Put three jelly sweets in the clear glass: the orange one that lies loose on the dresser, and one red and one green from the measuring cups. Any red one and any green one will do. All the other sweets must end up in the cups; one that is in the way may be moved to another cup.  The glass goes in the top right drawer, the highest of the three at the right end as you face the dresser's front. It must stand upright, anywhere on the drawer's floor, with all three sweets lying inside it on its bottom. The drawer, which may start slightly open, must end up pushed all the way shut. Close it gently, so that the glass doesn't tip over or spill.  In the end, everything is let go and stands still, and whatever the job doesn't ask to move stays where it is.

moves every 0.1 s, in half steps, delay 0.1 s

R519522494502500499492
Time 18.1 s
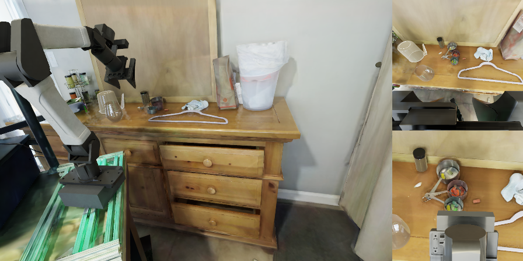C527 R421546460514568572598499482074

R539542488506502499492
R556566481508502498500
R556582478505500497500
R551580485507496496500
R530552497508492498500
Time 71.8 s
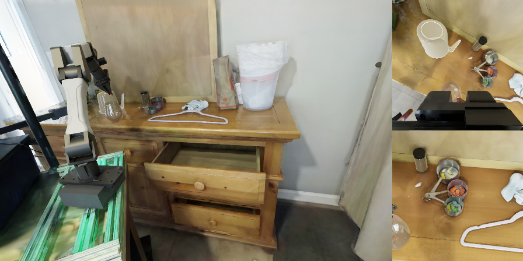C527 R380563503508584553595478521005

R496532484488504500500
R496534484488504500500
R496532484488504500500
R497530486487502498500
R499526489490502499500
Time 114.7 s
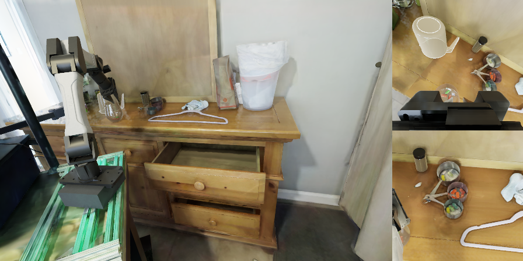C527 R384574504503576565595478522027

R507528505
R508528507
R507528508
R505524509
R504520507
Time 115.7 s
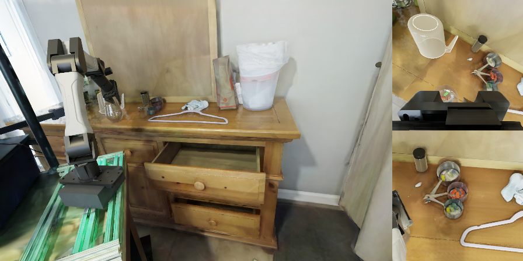C527 R385577504503575566595478521027

R501518502
R500516500
R497514499
R497510499
R497506499
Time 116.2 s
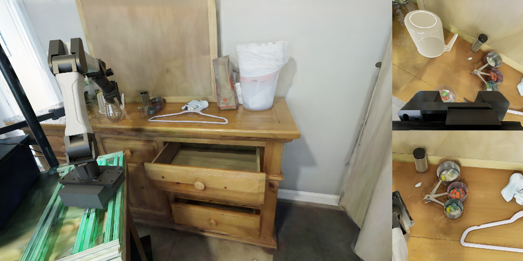C527 R386579504503576565595477521027

hold
hold
hold
R500500500500498500473
R500500500499500498473
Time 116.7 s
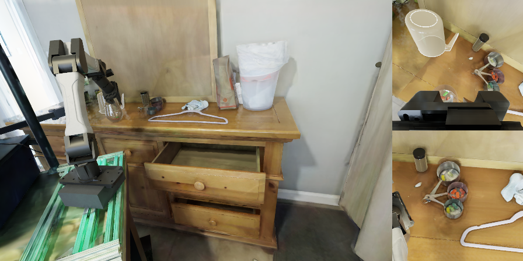C527 R386579504503576565595478522013

R500500500499500498487
R502500499499500498493
R502500499499500498493
R502500499499500498493
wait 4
R499486498
R499472498
R501448497
R501424497
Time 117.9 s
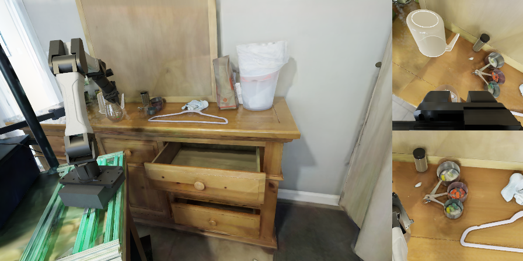C527 R386578504502577564595478524007

R515406490503504501493
R528392484508506502493
R552408466508510502493
R571416451508512502493
R575414445514512504493
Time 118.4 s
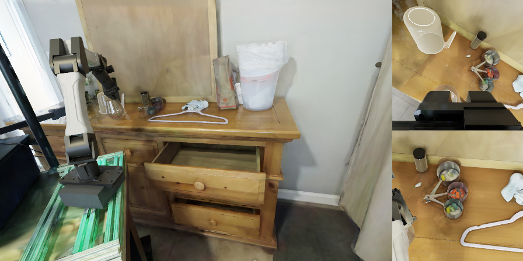C527 R392573500506580559595477522007

R574422443516512505493
R570432445516512505493
R562442452518510504493
R562442459519510505493
R562440463523508504493
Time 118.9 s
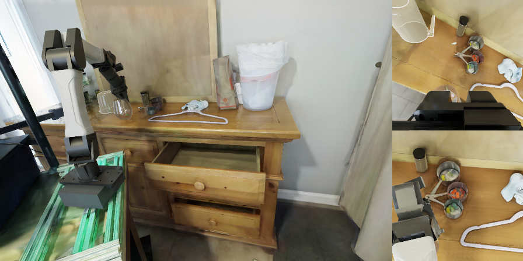C527 R409572486512583555596476514007

R561434470525508504493
R563434470527508503493
R563436470527508503493
R561440470526508502493
R561442470524508503493
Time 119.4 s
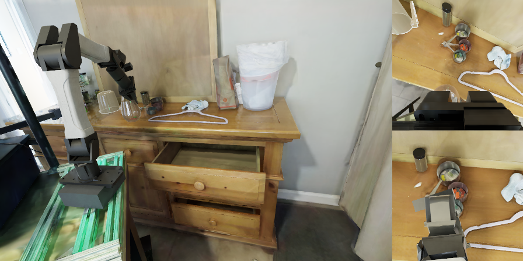C527 R424570476517582554597477505007

R561444470523508501493
R561446470525506500493
R562448468524506498493
R564448467524506498493
R563448470524506498493
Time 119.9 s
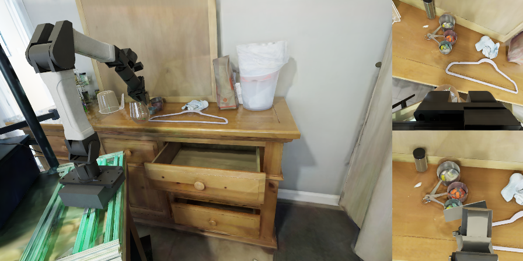C527 R438570465521582553597478497007

R565448469524506498494
R565450469523506496493
R563452470523504496493
R562452468522504495493
R562454468521504493493
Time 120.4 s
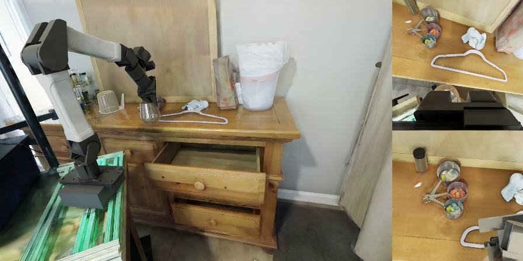C527 R453570455524582552597479489007

R562454468519504494493
R564454467519504494494
R566456466518504492494
R563456465518504492493
R562468468517504490493
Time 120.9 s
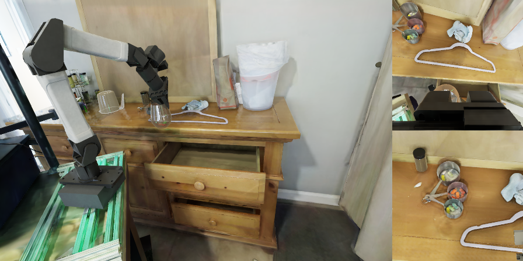C527 R468569444528581551596479480007

R561480470516504491493
R560488476516506491493
R552514487514502492493
R545538498514498492494
R533546507514494492493
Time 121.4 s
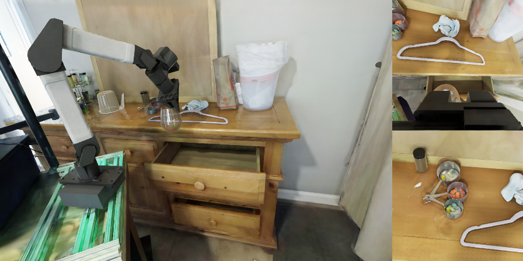C527 R478574436531581550594479474007

R527550515514494492493
R528546526517496489494
R531536531519496485494
R530540529519498485493
R530542529519498485493
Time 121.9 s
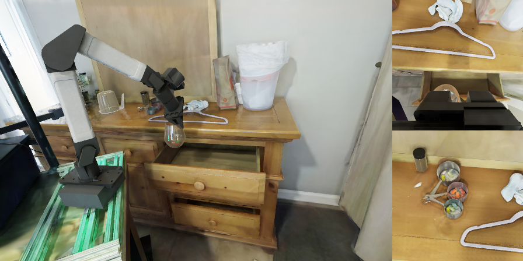C527 R479592434528582549595482477007

R530534529517500486494
R530538529517500486493
R530540529517500486493
R527526528518500483494
R526532527517500486494
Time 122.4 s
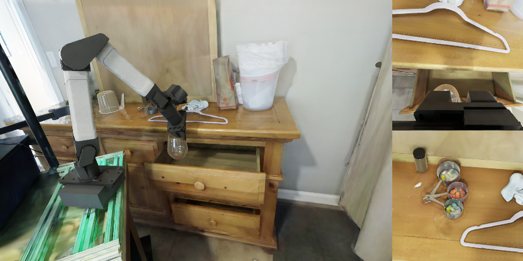C527 R480607434528582549596482477007

R527536528517500486494
R530524529519500485494
R526532527517500486494
R526534527517500486494
R528524530517500486494
